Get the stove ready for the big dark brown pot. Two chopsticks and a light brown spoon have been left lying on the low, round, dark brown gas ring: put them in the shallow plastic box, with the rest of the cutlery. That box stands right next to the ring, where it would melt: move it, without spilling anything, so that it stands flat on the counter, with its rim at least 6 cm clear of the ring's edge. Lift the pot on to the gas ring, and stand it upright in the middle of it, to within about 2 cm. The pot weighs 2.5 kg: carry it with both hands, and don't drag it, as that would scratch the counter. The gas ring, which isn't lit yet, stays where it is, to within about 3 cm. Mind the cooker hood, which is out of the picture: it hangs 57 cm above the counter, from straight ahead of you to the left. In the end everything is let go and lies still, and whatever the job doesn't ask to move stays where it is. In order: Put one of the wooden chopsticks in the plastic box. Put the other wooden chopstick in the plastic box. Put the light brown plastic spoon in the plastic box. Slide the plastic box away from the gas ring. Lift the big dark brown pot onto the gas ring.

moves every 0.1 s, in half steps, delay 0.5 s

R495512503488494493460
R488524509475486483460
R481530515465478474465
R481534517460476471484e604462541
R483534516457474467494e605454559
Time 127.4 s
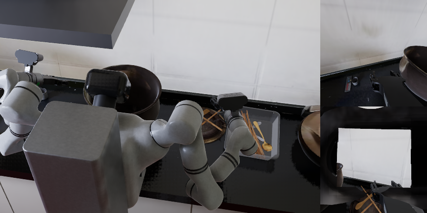C543 R561755541492528596600498509066e533745426 L397757568532560573591501459066e385743471

R489534515457474467500
R488534517457474467500
R484532518458474469500
R484530518458474469500
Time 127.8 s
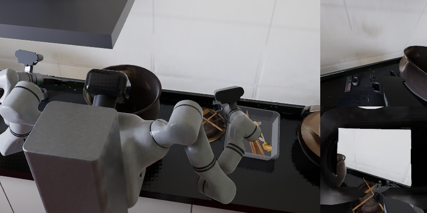C543 R557762543486551585597490522020e545741431 L397757568532560573591501459066e385743471

R484530520460474471500
R484530520460474471500
R484528520458474471500
R484522518465478474500
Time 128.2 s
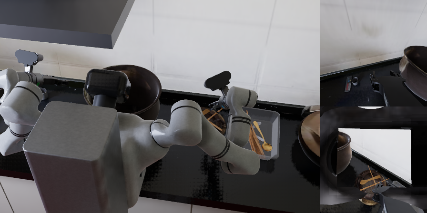C543 R553771545486578561588481544019e559731448 L397757568532560573591501459066e385743471

R484516518472482478500
R488508511483490490500
R489498507496496499500
hold
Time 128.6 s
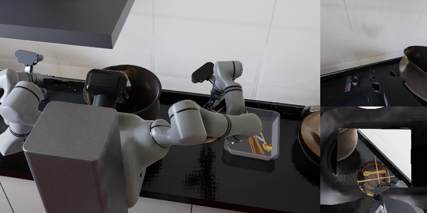C543 R550779548495595532574482565019e560719470 L397757568532560573591501459066e385743471

hold
hold
hold
R490512511
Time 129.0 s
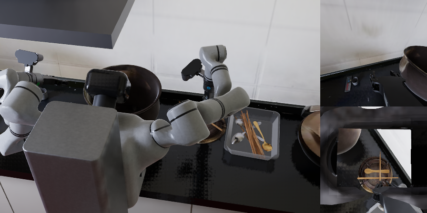C543 R548781550502598519567484572019e554712483 L397757568532560573591501459066e385743471

R480524521502502500500
R460542540506502499500
R449554552506504499500
R451554545
R460546539504500501500
R479536524
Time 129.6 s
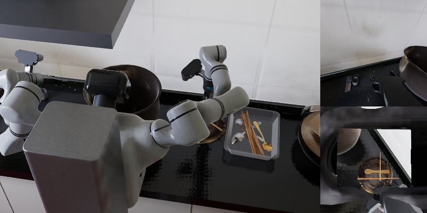C543 R547783552502598520568484572019e551712485 L397757568532560573591501459066e385743471

R491530513
R498520507501500498492
R497514505501500498492
R497510505500500500491
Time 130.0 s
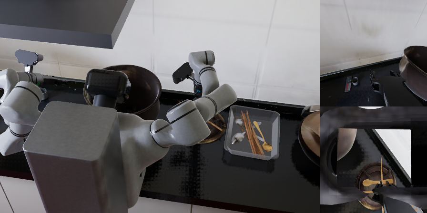C543 R539793561503597523569482570019e544714488 L397757568532560573591501459066e385743471

R500508502500500500495
R497502503500498500490
R495502503500498500494
R497502503500500500495
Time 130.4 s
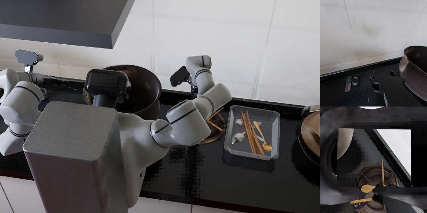C543 R538798562503597524569481569012e541714490 L397757568532560573591501459066e385743471

R496500501500500500495
R496500501500500500495
hold
hold
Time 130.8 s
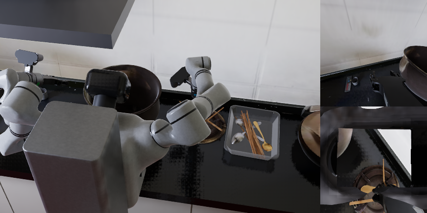C543 R539799562504597523569481570005e540714490 L397757568532560573591501459066e385743471

hold
hold
R500478500500502500495
R500456500500504500495
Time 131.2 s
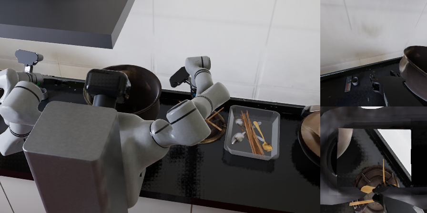C543 R538799563503597523569481570005e540714490 L397757568532560573591501459066e385743471

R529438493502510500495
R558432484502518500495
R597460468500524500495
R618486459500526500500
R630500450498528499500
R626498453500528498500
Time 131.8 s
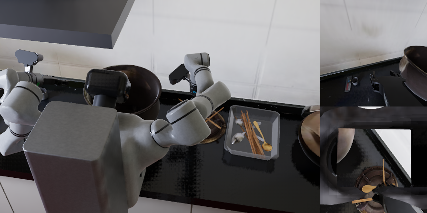C543 R538792562504597524571481568005e543713489 L397757568532560573591501459066e385743471

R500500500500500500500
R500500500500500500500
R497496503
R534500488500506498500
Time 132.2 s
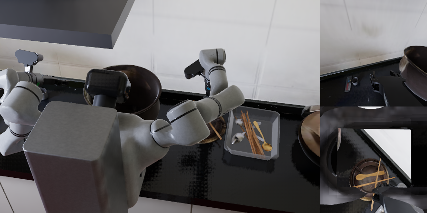C543 R559787555508597523582481554000e551712485 L397757568532560573591501459066e385743471

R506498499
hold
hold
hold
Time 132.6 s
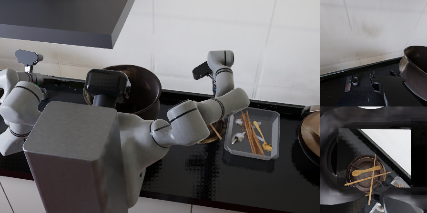C543 R564787553509597522584481550000e554712483 L397757568532560573591501459066e385743471

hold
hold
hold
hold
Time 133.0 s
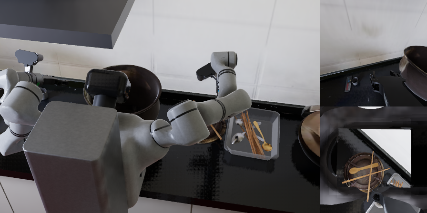C543 R565787553509597522584481550000e555712482 L397757568532560573591501459066e385743471

R479512491493506506518
R460524481488510509518
R438538474483512514515
R429548472480512517500
R453544483486508512500
R475536500497502505500
R493524504500500502494
R496518501498500500494
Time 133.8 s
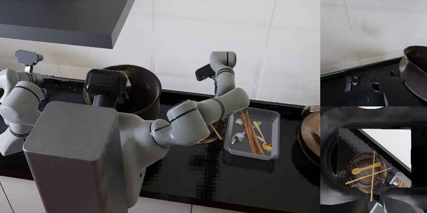C543 R559791550504599515588489546017e552712484 L397757568532560573591501459066e385743471

R496508501500500500492
R492506502500498500495
R496506499500500500490
R498504499500500500493
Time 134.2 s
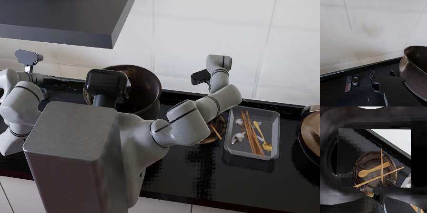C543 R554798547499600509590497543016e548712487 L397757568532560573591501459066e385743471

R498502499500500500495
R500502498498500499495
R498502499498500499495
hold
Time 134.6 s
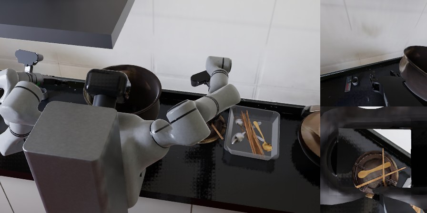C543 R553799548499600509590497543005e547712488 L397757568532560573591501459066e385743471

hold
hold
hold
R500478498
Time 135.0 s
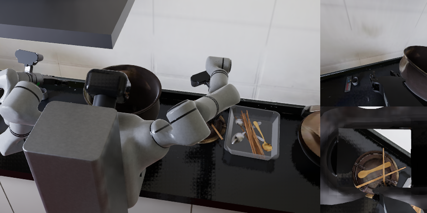C543 R553799548500600509590497543005e547712488 L397757568532560573591501459066e385743471

R500452498
R531432491503504497495
R561428479503506495495
R601458459502510493495
R621484454502510493495
R632500443501512494495
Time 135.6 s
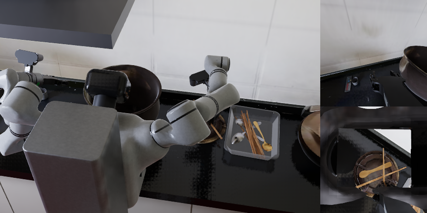C543 R552796548500600509590496544005e549712487 L397757568532560573591501459066e385743471

R630496450502512493495
R626500453504510493495
R622506452504510493495
R581532468503508495495
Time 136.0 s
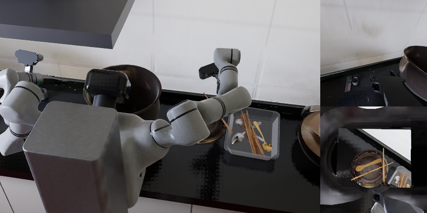C543 R568787541504599510592492539005e557710481 L397757568532560573591501459066e385743471

R541552484501506498495
R508556498
R501550498
R499526502
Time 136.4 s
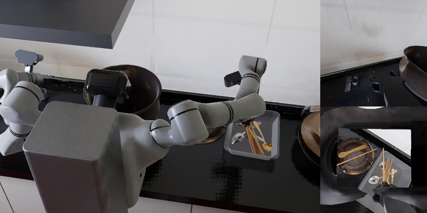C543 R593788532509599512593487534005e565710474 L397757568532560573591501459066e385743471

R499506504
R499496506
hold
hold
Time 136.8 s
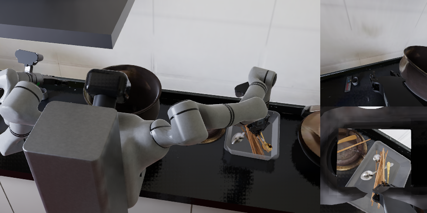C543 R598798529511599512594486531005e565711472 L397757568532560573591501459066e385743471

hold
R500498502500500500514
R500498500500500500511
R500500500500500500508
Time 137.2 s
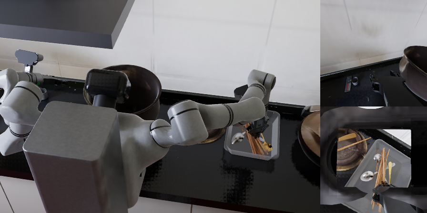C543 R598799530511599512594486531005e564711473 L397757568532560573591501459066e385743471

hold
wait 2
R500478500500508502500
R500456500499518502500
R478440501499536504500
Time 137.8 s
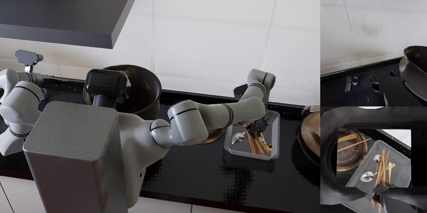C543 R598799530511599512594486531015e564711473 L397757568532560573591501459066e385743471

R451436502499548506500
R413462498498548509500
R393490491496548507500
R372508492494546510500
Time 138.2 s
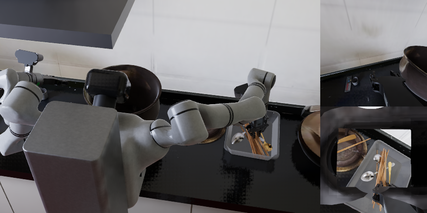C543 R598795529510599511596487525015e564711473 L397757568532560573591501459066e385743471

R373508494496546509500
R372504498496546509500
R370504499497546511500
R370504497498546509500
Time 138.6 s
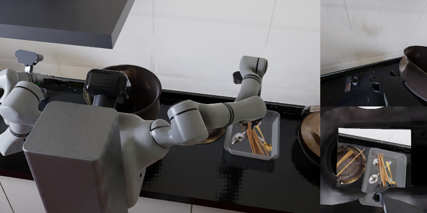C543 R583786530509599507599492487015e563712474 L397757568532560573591501459066e385743471

R370506497498544509500
R376516499498530507500
R385526501499518504500
R412526501499506502500
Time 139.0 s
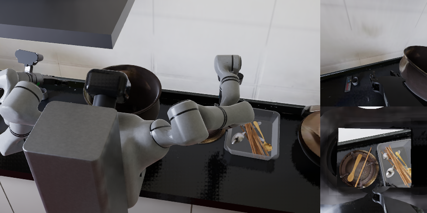C543 R558787528504600502588497452015e554720477 L397757568532560573591501459066e385743471

R436522501e476508504
R470512503e496500501
R488504501
hold
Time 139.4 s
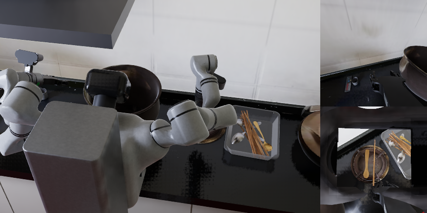C543 R535790528501600500572500431015e543725480 L397757568532560573591501459066e385743471

hold
R509512510
R515524519
R514530517
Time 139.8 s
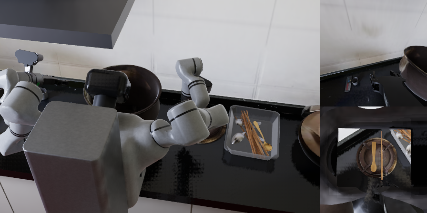C543 R527793528500600500573500431015e539727481 L397757568532560573591501459066e385743471

R507530511
R503520503500500500494
R498514499500500502494
R498508499500498500495
R498506499
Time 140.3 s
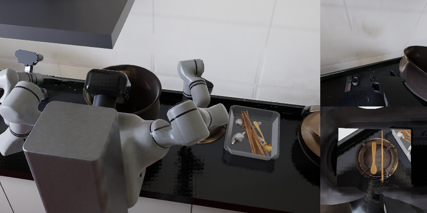C543 R529797531500600500572500431015e539727481 L397757568532560573591501459066e385743471

R498504500500500500491
R498502500500500500492
R498502499500500500494
R498502499500500500495
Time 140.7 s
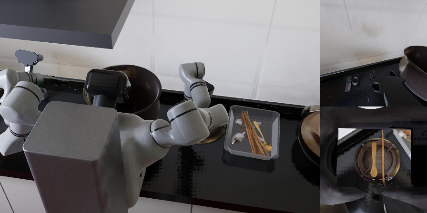C543 R530800531500600500572500431009e539727481 L397757568532560573591501459066e385743471

R498500499500500502495
hold
hold
hold
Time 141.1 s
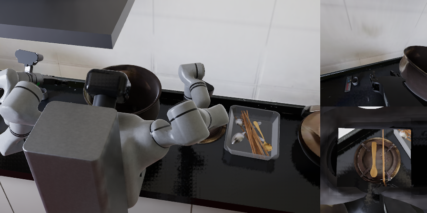C543 R529800531500600500572500431006e539727481 L397757568532560573591501459066e385743471

hold
R500474500500496500495
R500450500500490500495
R531428499504478499495
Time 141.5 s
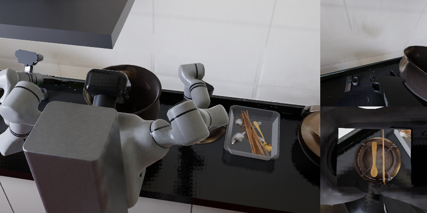C543 R529801531500600500572500431006e539727481 L397757568532560573591501459066e385743471

R559422488504466499495
R603454473503462497495
R628484467505458497495
R640498460503458497495
R639498462505458497495
R639498462505458497495
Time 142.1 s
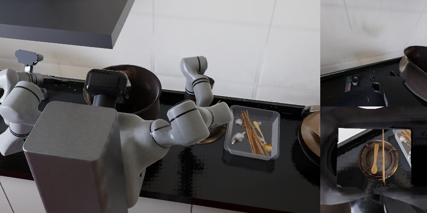C543 R533788529499600501583502444006e545724479 L397757568532560573591501459066e385743471

R639498460503458497495e566460443
R639496460503460497495
R639494460505458497495
R633502464505460497495
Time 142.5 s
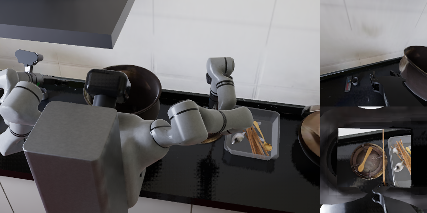C543 R558787522499600504597502476006e559720470 L397757568532560573591501459066e385743471

R628508467505462497495
R580532481504480499495
R536550497502496500495
R503556505
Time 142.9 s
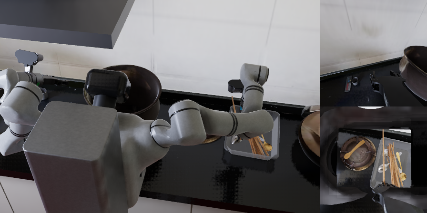C543 R585787514498600506599502511006e570713461 L397757568532560573591501459066e385743471

R499550504
R497528505
R499508504
R501498504
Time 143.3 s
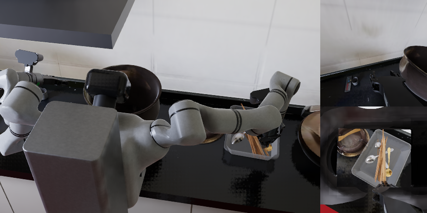C543 R602794509497600507596501528006e573708460 L397757568532560573591501459066e385743471

hold
hold
hold
hold
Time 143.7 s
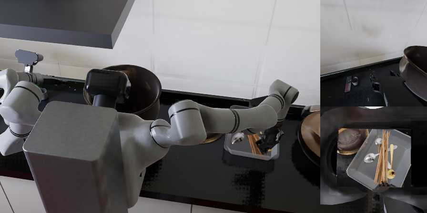C543 R602800509497600507596501528006e571710462 L397757568532560573591501459066e385743471

R500500500500498498514
R500500500500498498510
R500502498500500500507
hold
hold
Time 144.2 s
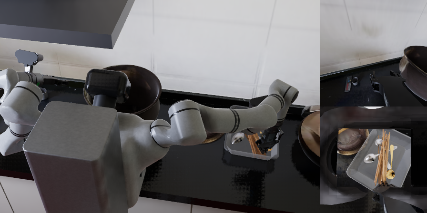C543 R602800509497600507596501528006e571710462 L397757568532560573591501459066e385743471

hold
R499474502502510500500
R499450502502520500500
R476434520506536499515
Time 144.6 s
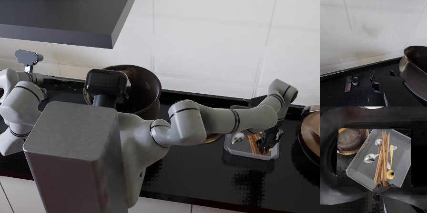C543 R602800509498600507596500529015e571710462 L397757568532560573591501459066e385743471

R450432539508550498515
R418460561508548498510
R400492570504546499500
R386504581506544499500
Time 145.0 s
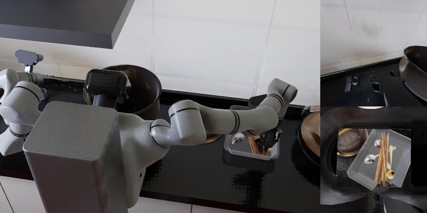C543 R601795510498600508598500522015e572711460 L397757568532560573591501459066e385743471

R385502586508544498500
R384502584506544499500
R384500584506544499500
R385500586508542498500
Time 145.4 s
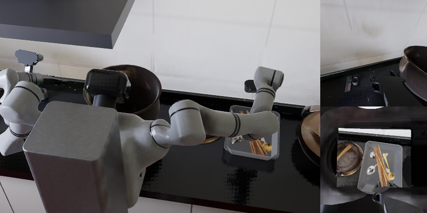C543 R587787520504599512598499482029e569713461 L397757568532560573591501459066e385743471

R385502586506540499500
R391514584504526499500
R396522587504510499500
R434534559
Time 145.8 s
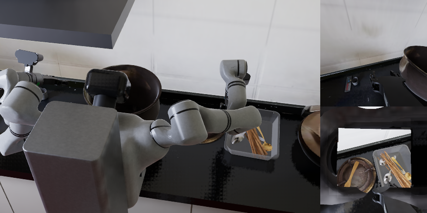C543 R566787537510598515585499448029e557718474 L397757568532560573591501459066e385743471

R466538539
R493526514
R494506508
R499498504
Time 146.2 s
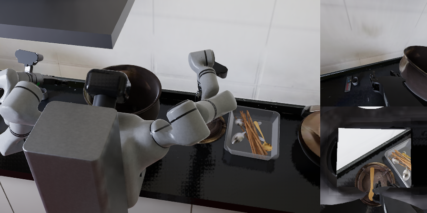C543 R545791553514598514572500430029e542716488 L397757568532560573591501459066e385743471

R501498504
hold
hold
hold
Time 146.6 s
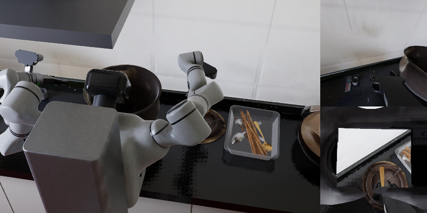C543 R541796557514598515572500430029e534714492 L397757568532560573591501459066e385743471

R503508503
R506518507
R503518503500498500486
R499512502500498500486
R498508500500500500490
R498506499
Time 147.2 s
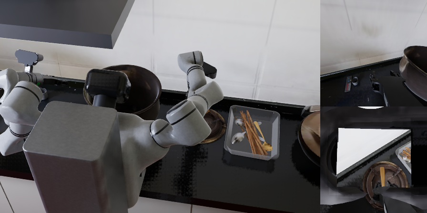C543 R541796558514598515572501431029e534714493 L397757568532560573591501459066e385743471

R498502499500500500484
R498502499500500500484
R500502498498500500486
R499502496498500500486
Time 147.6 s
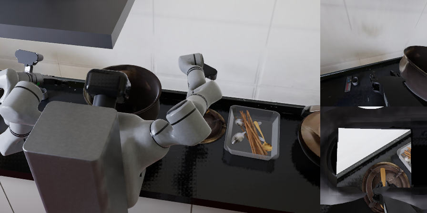C543 R542799558514598515573500431016e533713493 L397757568532560573591501459066e385743471

R498500500500500502486
hold
hold
hold
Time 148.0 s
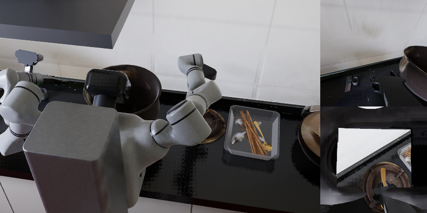C543 R542799558515598515573500432014e533713493 L397757568532560573591501459066e385743471

hold
R500474500500498500490
R500450500500494500490
R532434486502478500490
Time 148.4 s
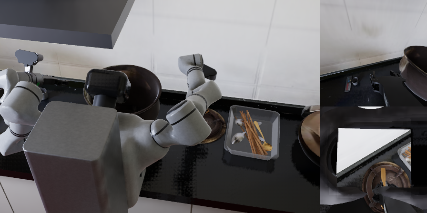C543 R541799558514598515573501432014e534713493 L397757568532560573591501459066e385743471

R564434466500464498490
R605464442498458499490
R618488434500454500490
R630502423500454498490
R626500426500452498490
R620508434502456500490
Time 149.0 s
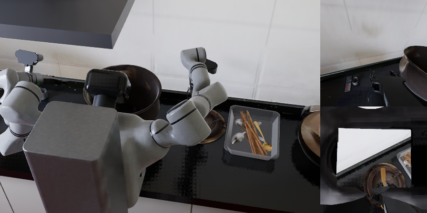C543 R545788555511598517583500445014e542714488 L397757568532560573591501459066e385743471

R613516440502460500490
R571540460500478500490
R532554486500494500490
R500556500
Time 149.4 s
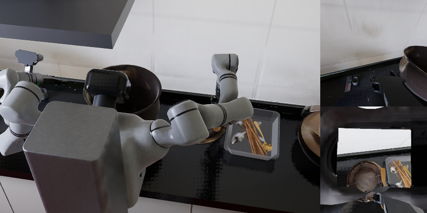C543 R568787542504598520598500481014e559716475 L397757568532560573591501459066e385743471

R496552499
R496528501
R498510500
R498504500
